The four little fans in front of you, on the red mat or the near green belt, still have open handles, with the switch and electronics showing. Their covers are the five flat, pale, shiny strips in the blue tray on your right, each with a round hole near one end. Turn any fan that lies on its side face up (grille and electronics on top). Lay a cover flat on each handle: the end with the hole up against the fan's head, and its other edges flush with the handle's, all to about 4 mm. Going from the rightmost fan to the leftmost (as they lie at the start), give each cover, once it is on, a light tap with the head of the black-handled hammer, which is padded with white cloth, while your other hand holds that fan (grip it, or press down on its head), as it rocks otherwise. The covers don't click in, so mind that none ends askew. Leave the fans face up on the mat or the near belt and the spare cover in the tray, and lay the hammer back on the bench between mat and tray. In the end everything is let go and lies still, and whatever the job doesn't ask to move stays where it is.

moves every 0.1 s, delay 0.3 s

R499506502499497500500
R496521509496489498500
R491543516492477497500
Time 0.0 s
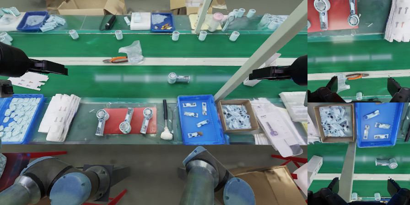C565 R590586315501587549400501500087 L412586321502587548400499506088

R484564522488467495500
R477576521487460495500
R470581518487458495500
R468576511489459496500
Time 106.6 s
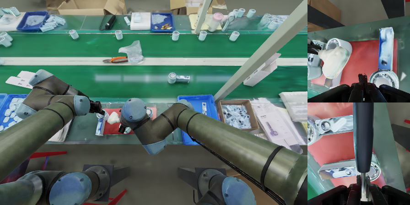C565 R457664296467594513464500407009 L426665311550585485413549494001

R488500495501500502491 L494499504
R489500495 L495499504499500500500
R491501495 L496499503
R490502493 L497499503
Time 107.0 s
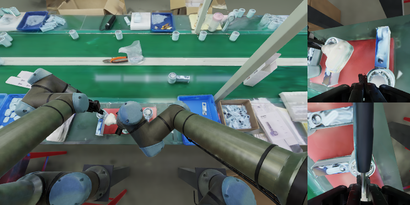C565 R452664294466593513464500407009 L424665312550585485413549494001

R490500496500500501491 L497499502
R491500496 L497499502
R492500497501500502491 L497499502
R494500498 L498499502
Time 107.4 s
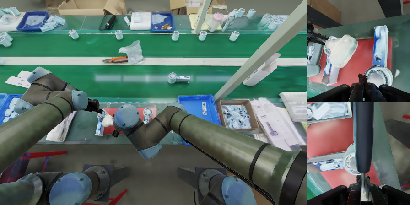C565 R449665292465593513464500407009 L423665313550585484413549494001

R495500498 L498500502
R496502497 L498500502
R495501497 L498499502
R495500498 L498499502
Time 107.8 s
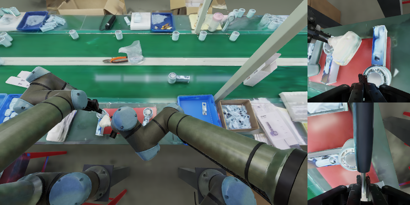C565 R447665291464592514464500407009 L422665313550585484413549494001

R495499498 L499499501
R496500498 L499499501
R496500499500500501491 L499499502
R496500499 L499499502
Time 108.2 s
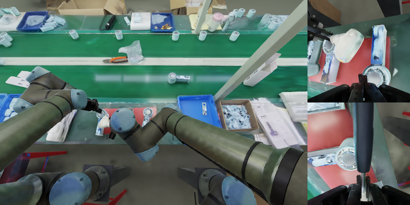C565 R446665290464592514464500407009 L422665313550585484413549494001

R496500499 L499499501
R497500498 L499500500
R497500499
R497500499
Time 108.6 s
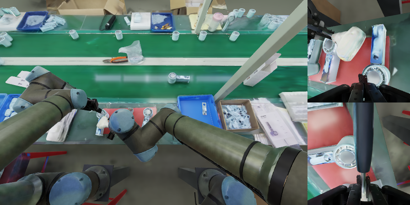C565 R444666289463592514464500407009 L421664314550585484413549494001

R497500499 L499500501
R497499499
R497499499501500501491 L499500501499500500500
R497500499
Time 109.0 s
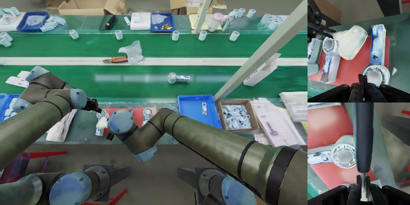C565 R444666289463592514464500407009 L421664314550585484413549494001

R497500499
R498501498
hold
hold
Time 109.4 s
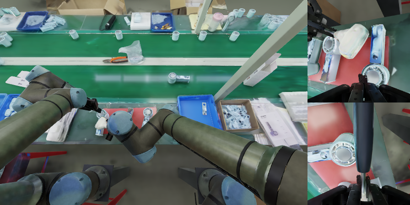C565 R443666288462591515464500407009 L421664314550585484413549493001

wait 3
R497501499 L500503498
R495501499 L500506497
R494501499 L500508496
R495501499 L500508497
R496501499 L501507497
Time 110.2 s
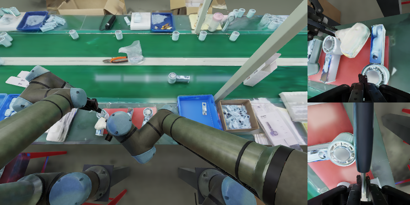C565 R441666288462592515464500407009 L421666313550585484413549493001

R497501499 L501505498
R496500500 L501504498
R495501499 L501504499
R495501499 L501505499
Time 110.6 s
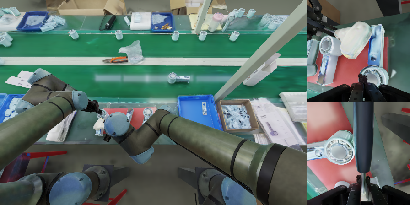C565 R440666287462592515464500407009 L421668312550585484413549493001

R496501499 L501505499
R496500499 L500504499
R496500499 L500503499
R497501499 L500503499
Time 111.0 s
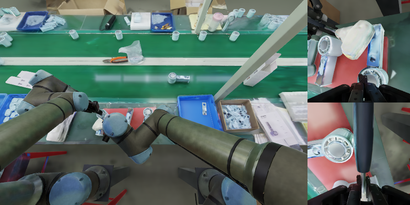C565 R438667287462592515464500407009 L421669312550585484413549493001

R497501500 L501503499
R497500500 L501503500
R497500500 L501502500
R498501499 L500502500
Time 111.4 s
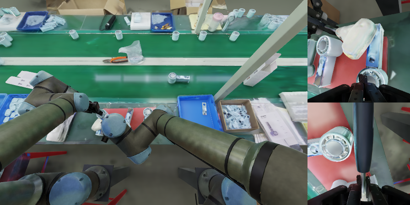C565 R437667287462592515464500407009 L421670312550585484413549493001

R497501499 L500502500
R497500499 L500503500
R497500500 L500503500
R497500500 L500502499
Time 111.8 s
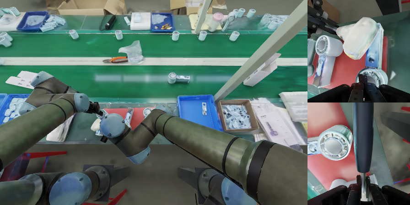C565 R436667287462592515464500407009 L421671312550585484413549493001

R497501499 L500502500
R497501499 L501502500
L501502500
hold
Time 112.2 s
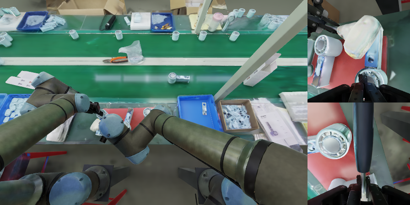C565 R435667286462591515464500407009 L421672312550585484413549493001

hold
hold
hold
R500503500
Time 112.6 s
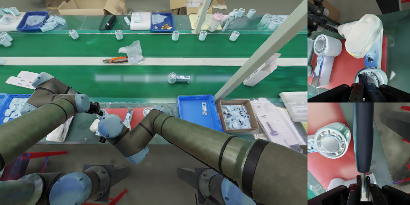C565 R435668286462591515464500407009 L421672312550585484413549493001

R500508500
R500513500
R501516499
R501512499
R502511499
R502511499
R502511499
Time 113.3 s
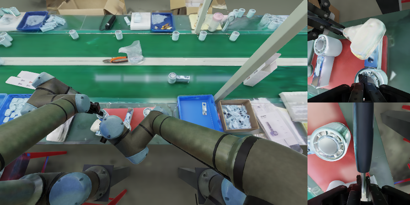C565 R435672286462591515464500407009 L421672312550585484413549493001

R501507499
R501503499
R501492499
R501481499
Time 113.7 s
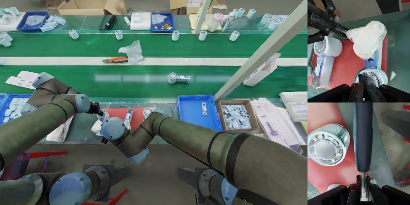C565 R435674286462591515464500407009 L421672312550585484413549493001

R500473500
R499472500
R500483500
R500491500
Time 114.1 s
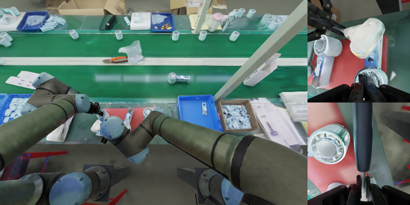C565 R435670286462592515464500407009 L421672312550585484413549493001

hold
hold
L498486500
L497472500
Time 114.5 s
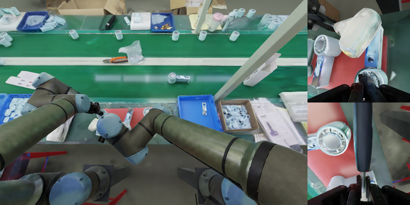C565 R435665286462591515464500407009 L421672312550585484413549493001

L487457502
L478453502
L467449502
L464448502
L476466502
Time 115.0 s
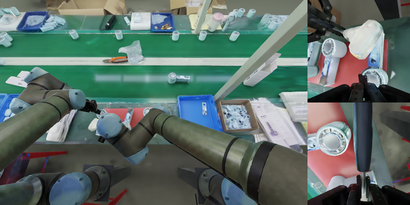C565 R435665286462591515464500407009 L418660312550585483413549493001

L490484501
L500499500
hold
hold
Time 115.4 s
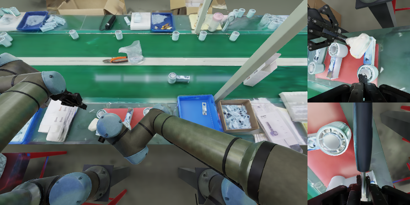C565 R435665286462591515464500407009 L409647312550585483413549493001

hold
R512489502500493501491
R524478504500486501491
R534469506500481500491
R533469505500482500491
R533469505500482500491
R533469505500482500491
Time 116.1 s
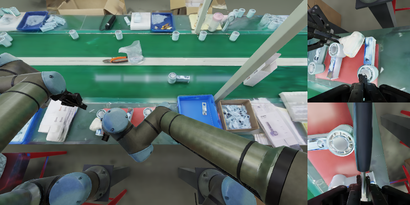C565 R441659288460591509477500403009 L409647312550585483413549493001

R521481503500488500491
R508491502500495500491
hold
hold
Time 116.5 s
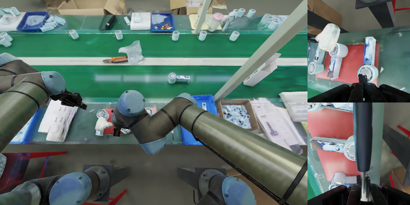C565 R453648289460591501498500400009 L409647312550585484413549493001

hold
hold
R500500501
R503501502501498499491
